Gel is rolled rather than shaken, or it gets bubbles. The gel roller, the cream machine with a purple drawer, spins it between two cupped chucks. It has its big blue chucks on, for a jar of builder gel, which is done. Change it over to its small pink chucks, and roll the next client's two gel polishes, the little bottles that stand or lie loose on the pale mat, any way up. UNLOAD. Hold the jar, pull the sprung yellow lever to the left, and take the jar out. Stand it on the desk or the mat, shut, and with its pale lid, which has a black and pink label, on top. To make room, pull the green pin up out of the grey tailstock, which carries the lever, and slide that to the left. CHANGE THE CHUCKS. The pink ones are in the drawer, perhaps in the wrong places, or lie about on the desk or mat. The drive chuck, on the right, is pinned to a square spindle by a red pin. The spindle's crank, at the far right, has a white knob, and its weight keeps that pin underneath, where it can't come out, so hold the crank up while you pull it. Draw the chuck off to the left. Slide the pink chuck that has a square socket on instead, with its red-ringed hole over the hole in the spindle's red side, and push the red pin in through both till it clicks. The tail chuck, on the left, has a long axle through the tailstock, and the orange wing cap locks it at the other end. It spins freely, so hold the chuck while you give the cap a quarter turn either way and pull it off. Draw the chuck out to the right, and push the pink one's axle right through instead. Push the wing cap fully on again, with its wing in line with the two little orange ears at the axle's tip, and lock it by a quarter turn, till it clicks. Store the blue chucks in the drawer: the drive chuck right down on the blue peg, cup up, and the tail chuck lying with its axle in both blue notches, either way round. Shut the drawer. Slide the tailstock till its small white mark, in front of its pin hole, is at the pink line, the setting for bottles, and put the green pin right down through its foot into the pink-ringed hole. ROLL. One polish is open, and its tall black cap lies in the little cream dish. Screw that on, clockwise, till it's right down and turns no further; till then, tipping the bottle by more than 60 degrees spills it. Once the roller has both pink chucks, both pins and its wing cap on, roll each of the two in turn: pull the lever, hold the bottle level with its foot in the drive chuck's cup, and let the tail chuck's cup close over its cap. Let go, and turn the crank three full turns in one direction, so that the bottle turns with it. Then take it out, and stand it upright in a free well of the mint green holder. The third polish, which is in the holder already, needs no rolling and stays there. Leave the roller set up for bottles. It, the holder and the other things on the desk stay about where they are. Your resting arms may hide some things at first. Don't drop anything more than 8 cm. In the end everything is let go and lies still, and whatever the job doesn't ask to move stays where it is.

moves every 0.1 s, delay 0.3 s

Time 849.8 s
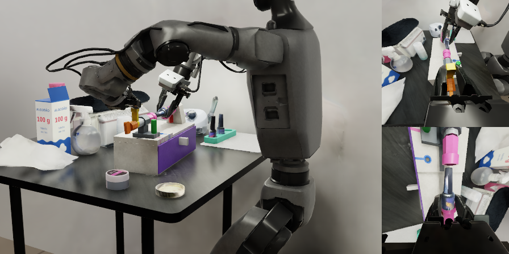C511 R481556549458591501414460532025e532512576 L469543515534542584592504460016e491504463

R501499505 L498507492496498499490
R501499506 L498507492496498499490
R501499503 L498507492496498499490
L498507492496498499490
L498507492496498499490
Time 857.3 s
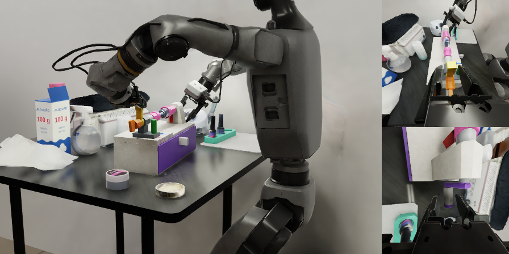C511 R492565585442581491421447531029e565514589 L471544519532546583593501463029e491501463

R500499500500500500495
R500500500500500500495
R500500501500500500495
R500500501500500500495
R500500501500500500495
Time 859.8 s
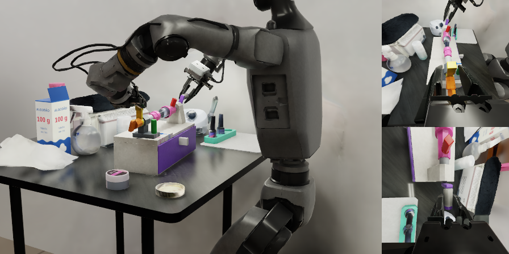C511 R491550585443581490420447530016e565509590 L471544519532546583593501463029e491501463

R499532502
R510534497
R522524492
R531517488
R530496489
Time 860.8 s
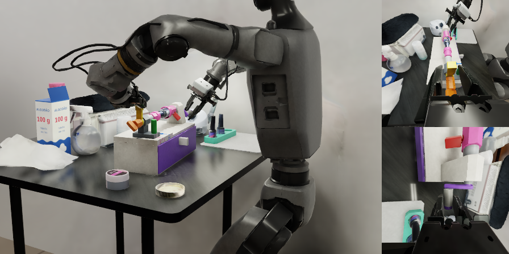C511 R499561582444582489419448528016e568512590 L471544519532546583593501463029e491501463

R472482511
R463489514501501504500
R473512512
R478523510
R491531505
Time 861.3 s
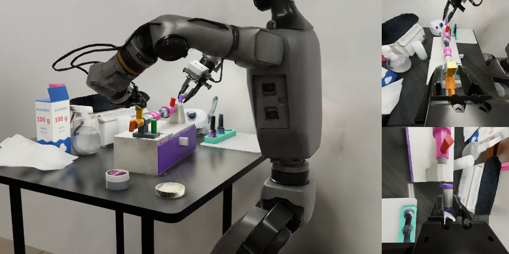C511 R489551586443582490420448530016e564512589 L471544519532546583593501463029e491501463

R502535500
R516529494
R526524490
R531507488
R528491488
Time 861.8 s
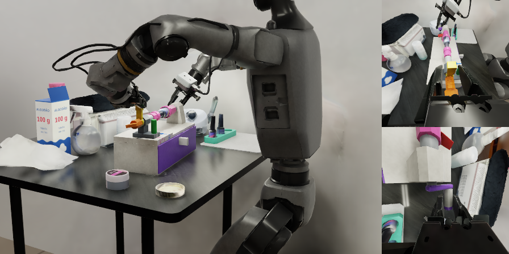C511 R486562587442581491421447531016e561516589 L471544519532546583593501463029e491501463

R522478491
R514469494e518486500
R499466500e505492501
R488465505
R476474510
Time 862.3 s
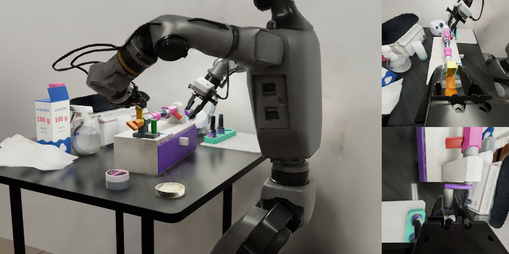C511 R499560582444582489419449529016e569514589 L471544519532546583593501463029e491501463

R467482512500501504500
R471505512
R474516511
R484526507
R493533504
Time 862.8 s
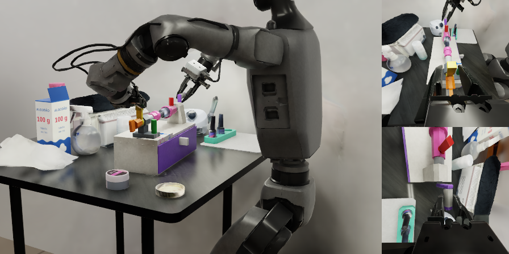C511 R488552586443581490420448530016e564515589 L471544519532546583593501463029e491501463

R507531498
R518529494
R526513490
R529501489
R524491490
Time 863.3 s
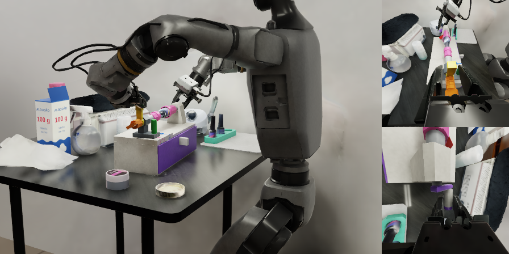C511 R488564586443582489420448530016e561519588 L471544519532546583593501463029e491501463

R516485493e518494500
R507489497e510498500
R502493500
R500497501
R500497501
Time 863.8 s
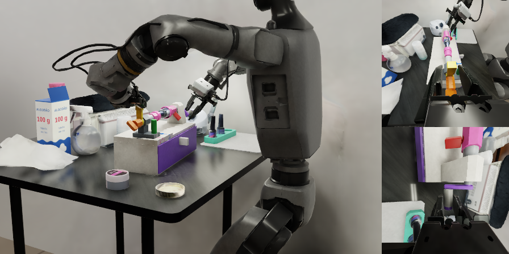C511 R498562582443582489420448530016e570517589 L471544519532546583593501463029e491501463

R500498501
R500498501
R499498501
hold
hold
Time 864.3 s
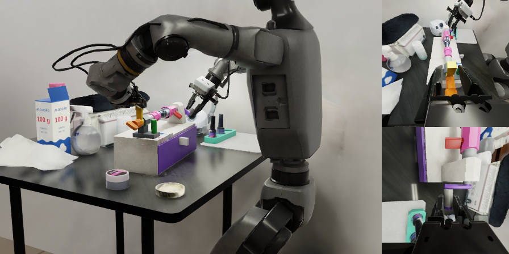C511 R498562582443582489420448530016e571517589 L471544519532546583593501463029e491501463

hold
R499499501500501501521
R499499501500501501521
R501502498500500499511
R502503497
R502503497
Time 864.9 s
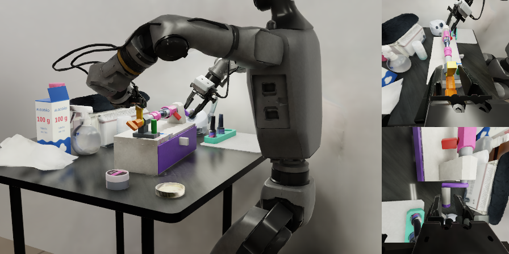C511 R497561583442581491421446531035e571517589 L471544519532546583593501463029e491501463

R502503498
R508491499
R515479500
R501463484496502490500
R482454465493504481500
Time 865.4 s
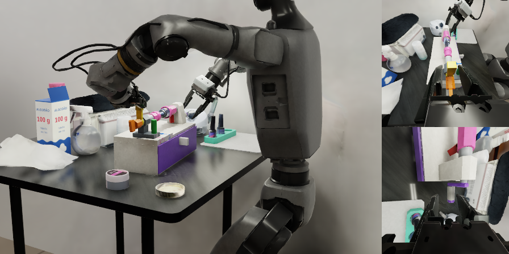C511 R499561583443582491420447530035e568516589 L471544519532546583593501463029e491501463

R472465448496507477500
R479487446500510474500
R479504447509511478500
R477511448514511484500
R482515462515511490500
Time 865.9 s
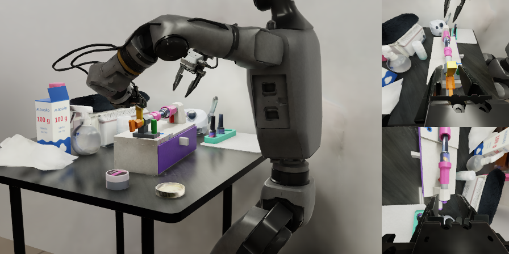C511 R491542564461591488411466530035e550509585 L471544519532546583593501463029e491501463

R486513477513510495500
R491507494508508499500
R495502501505505500500
R496498506503503502500
R496497503
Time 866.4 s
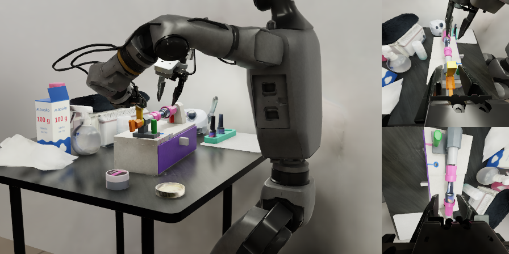C511 R484547544477597507409476533035e526505569 L471544519532546583593501463029e491501463

R496497502
R496497502
R497498502
R498499501
hold
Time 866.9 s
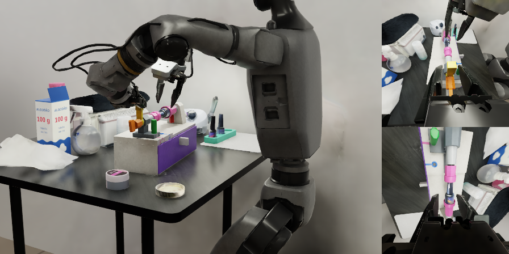C511 R483547545476597509410474534035e525505567 L471544519532546583593501463029e491501463

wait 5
R498506501 L501499500500500500493
R496513501 L502498501500500501493
R494521502 L502498501
R492525503
R493521503
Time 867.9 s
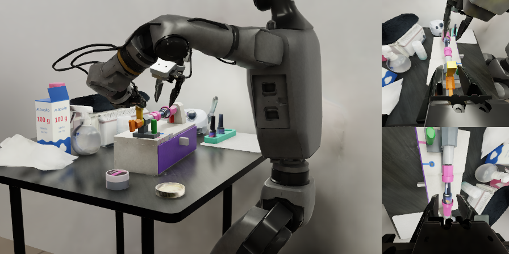C511 R482548545475596510410473534035e525506567 L471544520533545583593501463023e491501463

R495516502499499500500
R498508501
R499504500
hold
hold
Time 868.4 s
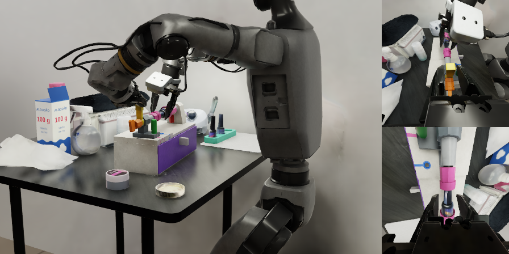C511 R480556546475596509410473534035e525511566 L471543520532546583593501463022e491501463

R501501498499500500465
R501501498499500500465
R501501499499500500480
R500501499499500500485
R500500499500500500485
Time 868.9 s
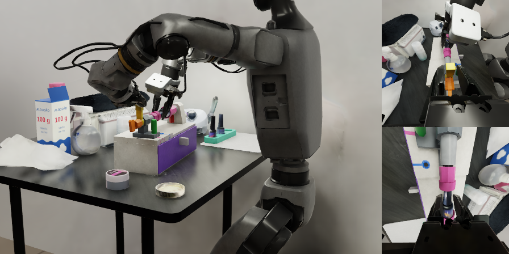C511 R479557546475596509410473534016e525511566 L471543520532546583593501463022e491501463

R500500500500500500485
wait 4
L500500500500500500485
L500500500500500500485
L500500500500500500493
L500500500500500499493
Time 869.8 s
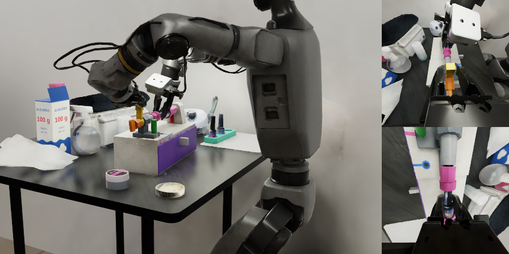C511 R479557546475596509410473535016e525512566 L471543520532546583593502463016e491501463

L500500500500500499493
L499501496
L498502493
L496503489
L495504486
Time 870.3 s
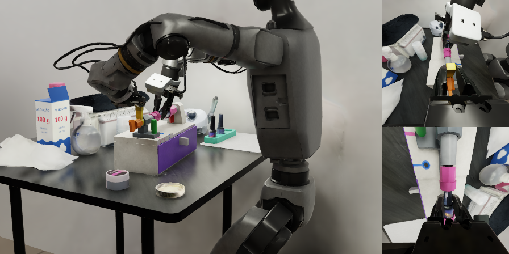C511 R479557546475596509410473535016e525512566 L471543520532546583593501463016e491501463

L494505483
L494506482
L495506484
L495507486
L496506489
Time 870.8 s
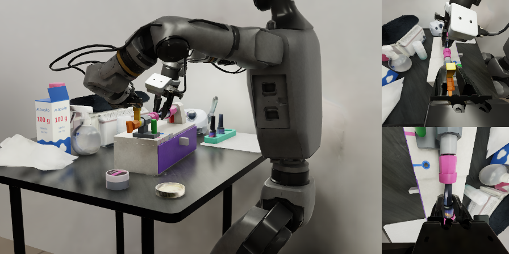C511 R479557546475596509410473535016e525512566 L470543516533544583593502462016e491502463

L497506491
L498506493
L498506493
L498506493
L498506493
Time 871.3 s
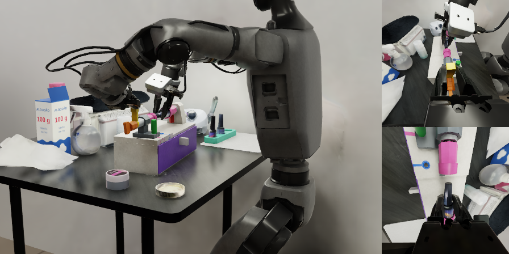C511 R479557546475596509410473535016e525512565 L469543514533544584592502462016e491503462

L498506494
L498506493
R499500496 L498506493
R498500493 L498506494
R497500494 L498506493
R497499496 L498506493
R497499498 L498506494
R498498500 L498506493
R498498502 L498506493
R498498502 L498506493
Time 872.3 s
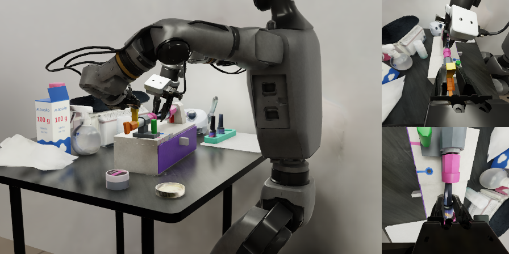C511 R479557543475597508410474534016e524512564 L469543514533544584592502462016e491503462

R498498502 L498506493
R499498502 L498506494
L498506494
L498506493
R501493500 L498506493
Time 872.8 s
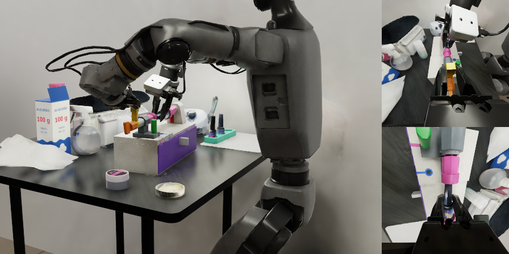C511 R479557543475596508410474534016e524511563 L469543514533544584592502462016e491503462

R503486499 L498506494
R507479497 L498506493
R510476495 L498506493
R509480496 L498506494
R507486496 L498506494
R505493497 L498506494
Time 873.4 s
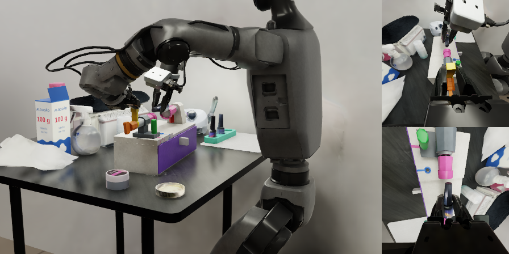C511 R479550544474596510410472534016e523507564 L469543514533544584592502462016e491503462

R503497498 L498506493
R502499498 L498506493
R501500498 L498506494
L498506494
L498506493
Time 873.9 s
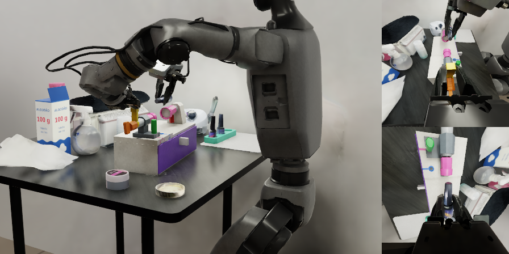C511 R481546543474596510410473534016e523504564 L469543514533544584592502462016e491503462

L498506493
L498506493
L498506494
L498506494
R499496518495502508490 L500506497
R497491536489504516490 L501505501497498500490
R498486553484508527490 L503504505497499500490
R499481555481509533490 L503503507497499500490
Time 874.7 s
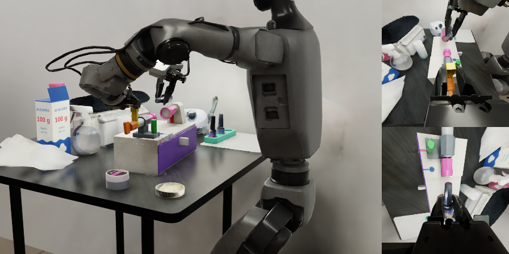C511 R482546544474596507411473536016e528507568 L469543514533544584592502462016e491503462

R506480556480513536490 L503503508497499500490
R509477553480516537490 L504502510
R518480551481520535490 L503502508
R526486553481523532490 L502501505
R531484552484525534490 L500501502
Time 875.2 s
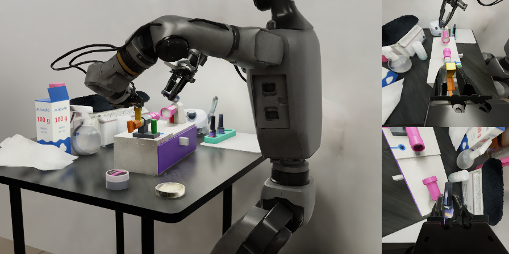C511 R485545571437577490437457565016e552523582 L471543519533545583593502462016e491502463

R536486550486526533490
R544491547488528531490
R548494545489529530490
R553500542490530529490 L500502499499499500519
R557505539491531527490 L500502499499499500519
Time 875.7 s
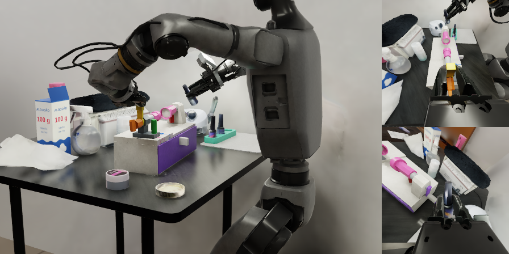C511 R501547593410542506490467594016e579541571 L472543521533546582593501462016e491501463

R561509535493531526490 L497496492500500499513
R562511532494531525490 L494491486
R547518529496525521490 L491489483
R531525526498519516490 L492489486
R508530521499510508490 L495492492
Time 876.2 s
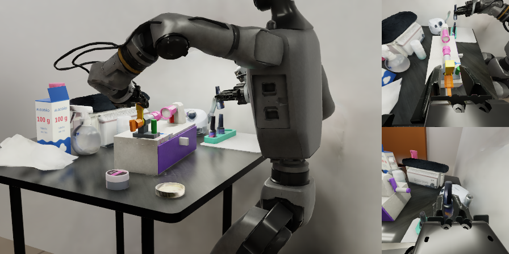C511 R526551612413510548548492588016e586549551 L471543518533548581593500462033e491501463

R494533515500504503490 L497495497
R490527509 L499497500
R492522505 L499497501
R496512500 L499498501
R498505497 L499498502
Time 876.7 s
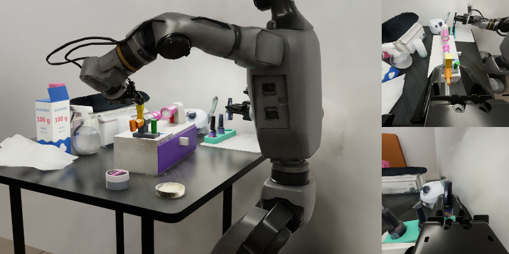C511 R530563622423499564564503577016e579552549 L469541514533547582593500463033e492500462

R499500496 L499498501
R498499496
R498499496
R498499496
R498499496
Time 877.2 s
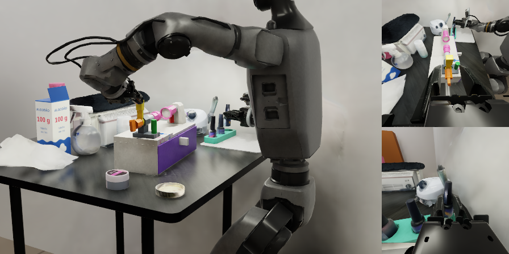C511 R529567623423500564564503577016e577552552 L469540514533547582593500463033e492500461

R498499497
hold
hold
hold
hold
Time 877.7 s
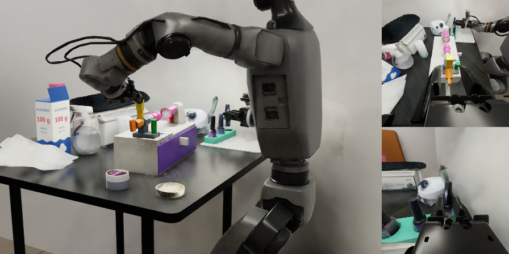C511 R529566622422499563563501578016e577552551 L469540514532547582593501463033e492500461

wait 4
R501501500
R502502499
R503504499
R503504499
R504504499
R504504499
R505505499
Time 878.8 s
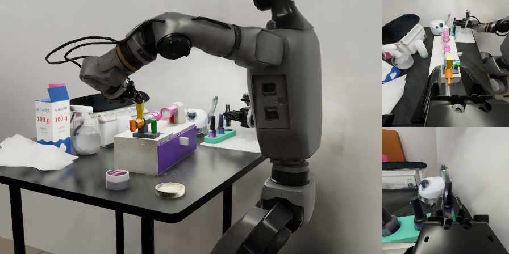C511 R529567622422500562562500578016e577552551 L469540514533547582593500463033e492500461

R504504500
R503502501
R503501501
R502502501
R502504501
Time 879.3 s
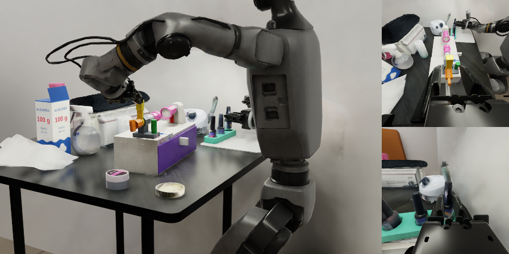C511 R530568621421500562562500579016e577552551 L469540514533547582593500463033e492500462

R502505501
R501503501
R501503501
R500504502
R500504502
